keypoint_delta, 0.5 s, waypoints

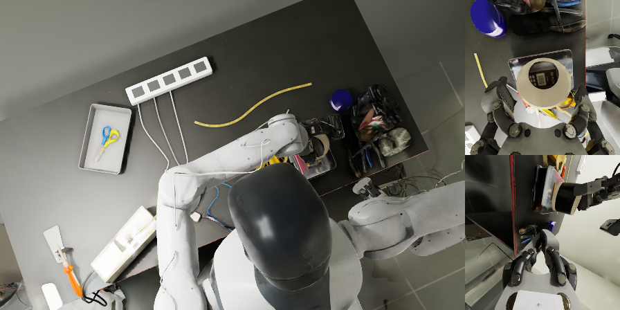R 373 1705 242, -54 54 64, -36 -84 40, 0. L 238 1693 357, 42 90 9, 22 0 -98, 116. Camera 1800, 0 98 19, 100 0 0

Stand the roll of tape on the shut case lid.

R500500500500500500500500500 L492464497499500505501500496
